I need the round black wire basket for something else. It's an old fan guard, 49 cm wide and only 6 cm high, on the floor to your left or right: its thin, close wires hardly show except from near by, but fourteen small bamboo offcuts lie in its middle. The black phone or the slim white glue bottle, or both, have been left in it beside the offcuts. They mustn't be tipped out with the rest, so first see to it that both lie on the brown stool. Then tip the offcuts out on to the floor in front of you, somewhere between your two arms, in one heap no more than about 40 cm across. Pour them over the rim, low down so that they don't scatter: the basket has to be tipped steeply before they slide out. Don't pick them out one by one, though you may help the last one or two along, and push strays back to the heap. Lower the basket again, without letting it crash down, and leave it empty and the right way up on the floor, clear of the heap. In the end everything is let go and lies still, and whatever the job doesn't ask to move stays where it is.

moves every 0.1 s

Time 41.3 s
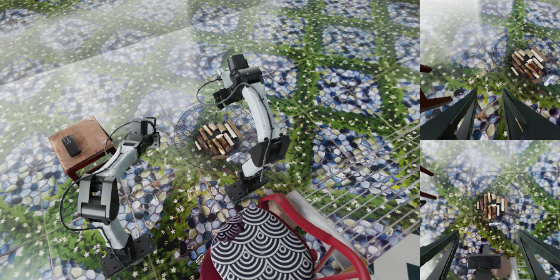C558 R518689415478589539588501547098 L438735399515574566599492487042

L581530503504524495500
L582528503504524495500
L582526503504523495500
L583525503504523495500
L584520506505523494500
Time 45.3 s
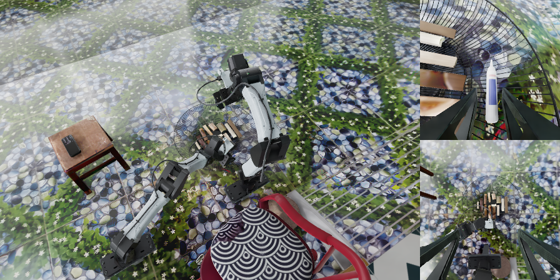C558 R518689415478589539588501547098 L532792402570565528553478418042

L510504503502500496500
L509502502502500497500
L507502501
L505502499500500499494
L504502498500500499494
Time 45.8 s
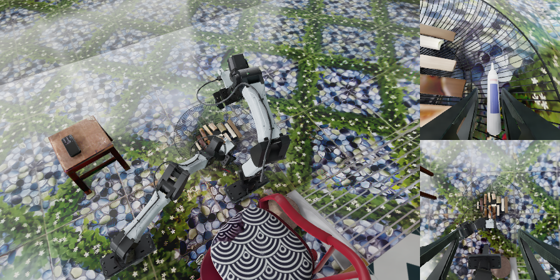C558 R518689415478589539588501547098 L534793404572563529553478418040

L504502498500500499490
L503502498499500499493
L503501498
L503501498
L502501498
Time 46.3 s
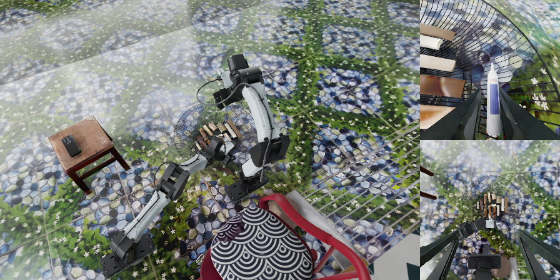C558 R518689415478589539588501547098 L534794404572563529553478418030

L502501498
L502501498500500500494
L501501498500500500494
L501501498500500500488
L500502498500500500488
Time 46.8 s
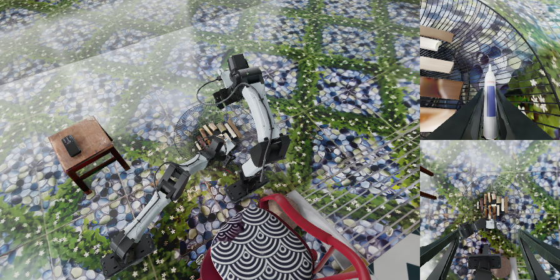C558 R518689415478589539588501547098 L535793403573562530553478418020

L499502499500500501489
L498503499499500501491
L498503499499500501494
L498503499499500501494
L498503500499500501504
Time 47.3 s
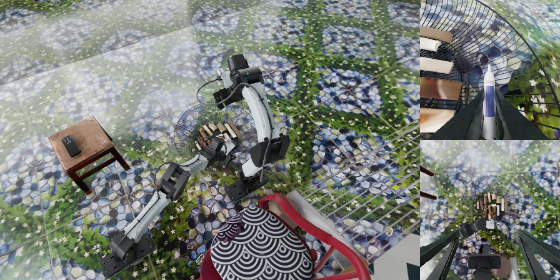C558 R518689415478589539588501547098 L535793403573562530552478418017

L498503499
L498502499
L498502499
L498502499
L498503499
L498502499
L498502499
L498502499
L498502499
L498502499
L498502499
L498502500
L498497499
L499492499
L498480499
L498467499
L497453498
L499441501
L500428505505500497500
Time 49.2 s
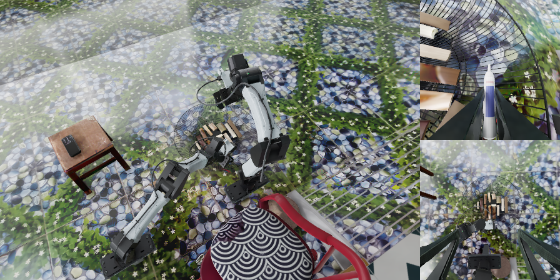C558 R518689415478589539588501547098 L531792398568569524554474420017

L503416511508499494500
L500411515511498493500
L497411518512497492500
L488418519512495492500
L481425521512493493500
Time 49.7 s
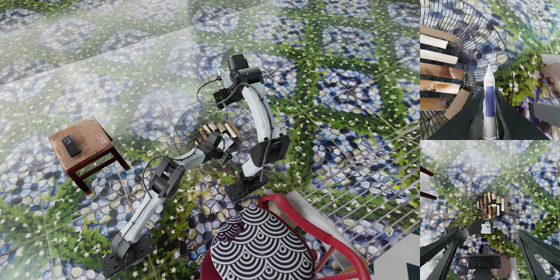C558 R518689415478589539588501547098 L527777395567570523555473421017

L472431524513490494500
L469430528514489493500
L466427530515488493500
L465424532517487493500
L461421532517486493500
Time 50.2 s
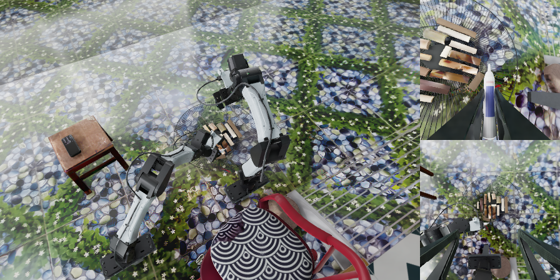C558 R518689415478589539588501547098 L511768396562573530565475428017

L458421531517486494500
L454421530517485494500
L449422529517484495500
L443423528517483496500
L439423527517482497500
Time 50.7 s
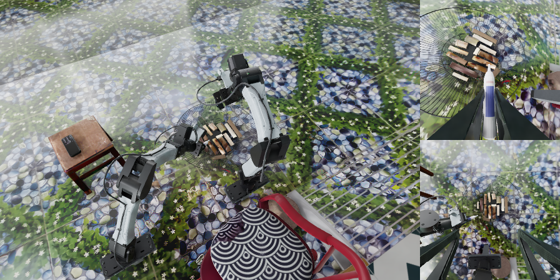C558 R518689415478589539588501547098 L490754400554572543576479439017

L434423526517481497500
L429425524516480498500
R502504502500500501500 L426430522515480499500
R505508505499501502500 L424433519514479500500
R511519511498501506494 L423438517513479501500
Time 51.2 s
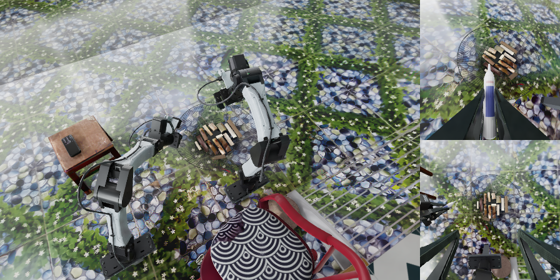C558 R519691416478590539589503546097 L461739404541570559589483458017

R516527517498502509494 L422441514512479502500
R522538525499501513490 L421444513512478503500
R523543531500500516493 L419446511512478503500
R525548537501500519489 L417450509512477504500
R524551542501499520492 L416452508512477504500
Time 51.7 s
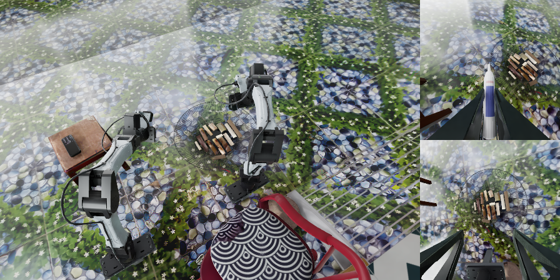C558 R533710424468588534592520534081 L430730406520570568598488483017

R525554544502499521488 L415456506512476505500
R525553545503499521492 L415457505512476506500
R526552544503500521488 L415460504512475506500
R527551543503500521492 L414462503512474507500
R527551542503501522488 L413464502513474508500
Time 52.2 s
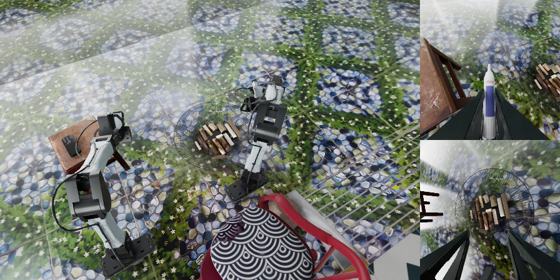C558 R548736439450580532586544525063 L398729405496572570599493512017

R529550542503501522492 L412467502513473509500
R530546545504502521488 L415469504513474509500
R531544545504503521492 L418472506513475509500
R528544539503503520490 L429478510513480509500
R526544535502503520494 L438480513513485509500
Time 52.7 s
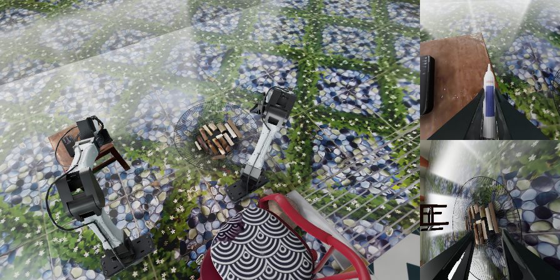C558 R562758454436569534577561519047 L372732401475572565593498538017

R520542525501502516494 L449480515514490508500
R514539517500501514500 L456479517514493508500
R506531506500499510500 L463475518514496508500
R503526503500499508500 L467473518514497508500
R499517499500499507500 L473472517513498508500
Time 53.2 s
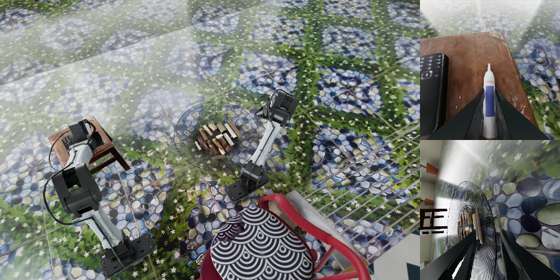C558 R571776463430562537570569518042 L359738400469571563589499545017

R499512498500499506500 L477473516512499508500
R497506497500499506500 L482473515511499507500
R497502498500500505500 L484473514511499507500
R496500497499500506500 L485473513510499507500
R495500497499500506500 L486473513510499507500
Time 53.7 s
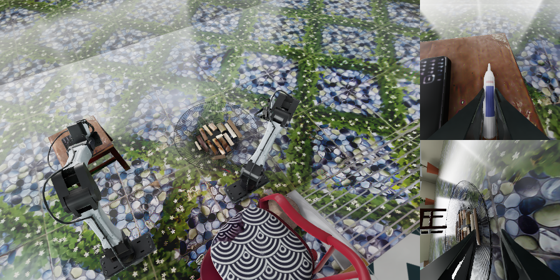C558 R571778463430561537570569519042 L358739401468570564589499545017

R495500496499500506500 L486473512510499506500
R495501496499500506500 L486473512510499506500
R496501496498500505500 L487473512509499506500
R497501497498500503500 L490475512509499505500
R498500498 L494480510507500504500
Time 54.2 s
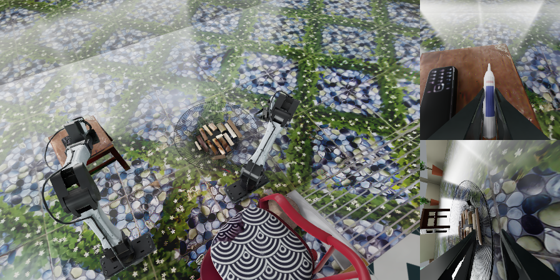C558 R570778462427558536567572518042 L355734404465564568589499546017

L497488505504500503500
L499494501
L500496500
L500497499
L501498499
L501498499
L501498499
L501498499
L501498499
L501498499
L501498499
L501498499
hold
L500502498
L500505498
L500510497
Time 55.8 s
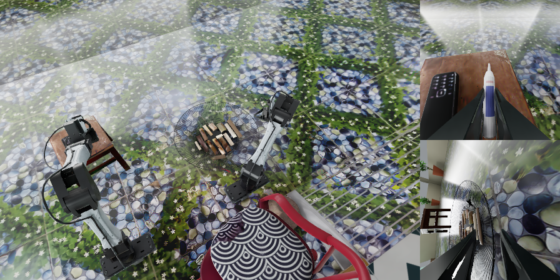C558 R570778462427558536566573518042 L354733405464562570589500545017

L500515495
L501519494
L500518495
L499513497
L498510498
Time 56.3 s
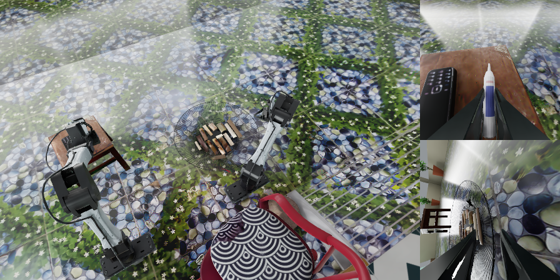C558 R570778462427558536566573518042 L355736404464562570589500545017

L498511498500499500524
L499511497499499499524
L499512496499499499515
L500513496
L500514495
